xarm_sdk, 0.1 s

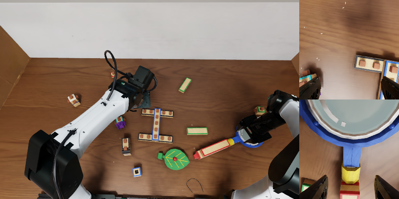R 272 -368 70, -7 22 -97, -92 -40 -2, 48. L 392 82 141, 42 4 -90, 10 -100 0, 63. Camera 54 4 754, 49 3 -87, 3 -100 -2
right.set_servo_cartesian([272.0, -367.5, 70.4, -178.8, 13.2, -66.4])
right.set_gripper_position(451)
left.set_servo_cartesian([391.5, 81.5, 140.6, 179.7, -25.2, 5.6])
left.set_gripper_position(599)

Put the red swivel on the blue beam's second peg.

right.set_servo_cartesian([272.0, -367.4, 70.4, -178.8, 13.3, -66.4])
right.set_gripper_position(460)
left.set_servo_cartesian([449.1, 120.5, 155.3, 180.6, -31.9, 7.2])
left.set_gripper_position(611)
